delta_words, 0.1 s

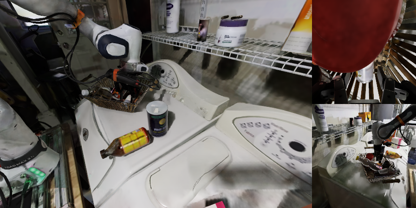R -174 385 551, -24 97 -4, 94 22 -28, 57. Camera 440, -3 61 79, 100 4 0

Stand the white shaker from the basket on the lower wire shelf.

R left 4 down 15 away 4 tipaway 2 ccw 1 open 1
